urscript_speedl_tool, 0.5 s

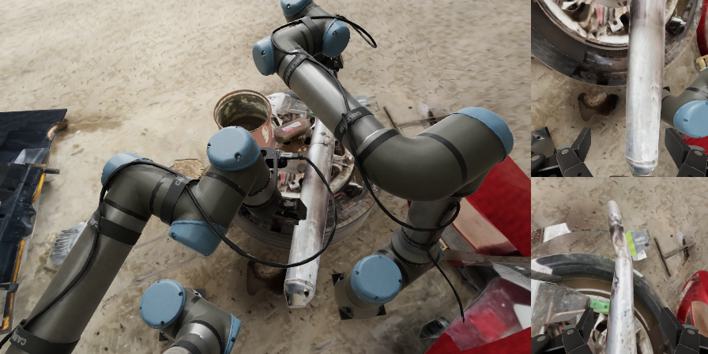R 170 705 796, 37 91 19, 93 -34 -17, 81. L 15 681 289, 26 97 4, 95 -25 -16, 88. Camera 1053, -2 86 51, 100 2 0

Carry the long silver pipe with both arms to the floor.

speedl(in_tool([0.011, -0.009, 0.047, -0.09, -0.04, 0.03]), a=5) # right
rq_move(35) # right
speedl(in_tool([-0.021, 0.048, 0.086, -0.16, -0.14, 0.07]), a=5) # left
rq_move(0) # left
